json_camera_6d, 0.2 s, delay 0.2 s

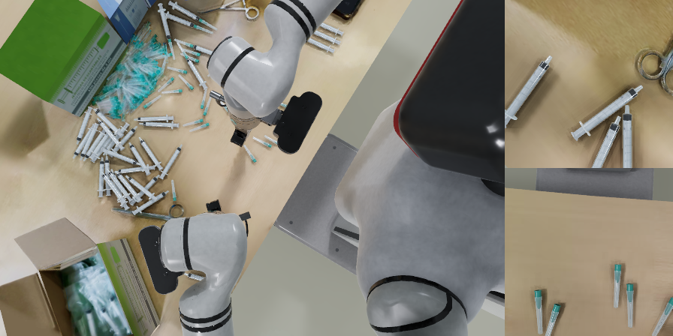R -12 -79 707, -1 8 100, -45 89 -8, 13. L -60 110 692, 0 9 100, -33 -94 8, 18. Camera 754, 1 -9 -100
{"right": {"position": [-0.012, -0.079, 0.707], "rotation": [0.891, 0.453, -0.031, -0.454, 0.888, -0.079], "gripper": 0.013}, "left": {"position": [-0.060, 0.110, 0.692], "rotation": [-0.943, 0.332, -0.031, -0.334, -0.939, 0.081], "gripper": 0.018}}

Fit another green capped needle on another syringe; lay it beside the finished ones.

{"right": {"position": [0.004, -0.069, 0.732], "rotation": [0.892, 0.451, -0.030, -0.452, 0.889, -0.077], "gripper": 0.013}, "left": {"position": [-0.066, 0.113, 0.717], "rotation": [-0.943, 0.331, -0.031, -0.332, -0.940, 0.081], "gripper": 0.017}}
